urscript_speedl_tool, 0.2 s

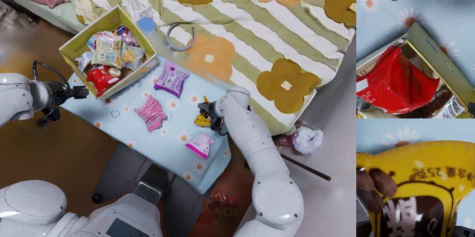R 131 974 72, -19 98 -3, -94 -17 30, 49. L -350 783 131, 13 97 23, -99 13 2, 78. Camera 1039, 0 100 5, 100 0 0

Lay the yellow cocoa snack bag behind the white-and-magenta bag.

speedl(in_tool([-0.071, -0.157, 0.027, 0.00, 0.00, 0.00]), a=5) # right
rq_move(108) # right
speedl(in_tool([0.000, 0.000, 0.000, 0.00, 0.00, 0.00]), a=5) # left
rq_move(0) # left
